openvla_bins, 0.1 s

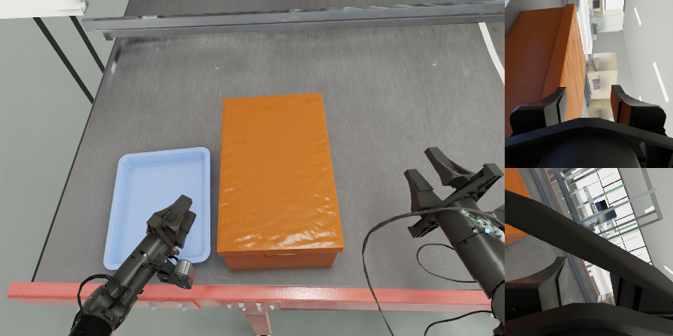R 271 -3 560, -24 -77 58, 31 -63 -71, 44. L -131 84 709, 53 -70 47, 3 -54 -84, 53. Camera 867, -7 -51 -85

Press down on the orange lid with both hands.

126 125 137 124 138 114 180 124 117 127 115 144 106 200
